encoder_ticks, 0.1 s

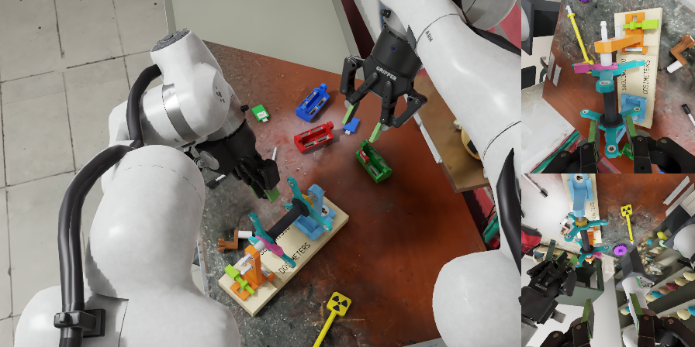R joints -13 7 2 -90 21 75 47, 504 -233 420, -29 41 -86, -82 -57 1, 47. L joints -25 27 6 -91 -30 98 -134, 529 -84 229, -41 -35 -84, 69 49 -53, 35. Camera 2 62 1208, 50 -13 -86, -25 -97 0
1895,2127,2067,1024,2282,2902,2578,47,1766,2351,2118,1015,1704,3160,518,35

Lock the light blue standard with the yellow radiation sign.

1889,2099,2061,932,2282,2943,2534,56,1766,2351,2118,1015,1704,3160,518,36
